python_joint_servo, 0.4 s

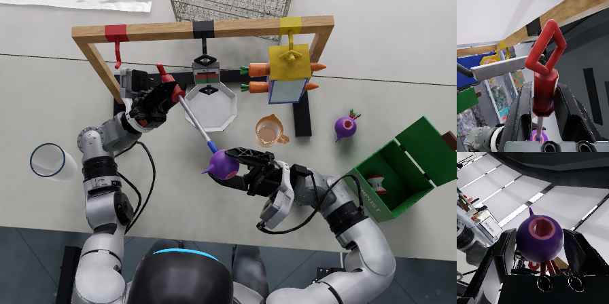R joints -48 -57 49 1 15 -65 -2, 230 -20 270, 4 86 50, 49 -46 74, 48. L joints -56 18 31 46 -86 82 -36, 363 73 247, 38 -68 62, -28 56 78, 18. Camera 86 -43 927, 24 2 -97, 10 -100 0
right.servo_j([-0.831, -0.999, 0.855, 0.014, 0.258, -1.129, -0.030])
right.gripper.move(0.048)
left.servo_j([-0.979, 0.307, 0.545, 0.810, -1.508, 1.431, -0.632])
left.gripper.move(0.018)

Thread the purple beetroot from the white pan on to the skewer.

right.servo_j([-0.853, -0.983, 0.868, 0.039, 0.271, -1.131, -0.015])
right.gripper.move(0.004)
left.gripper.move(0.001)
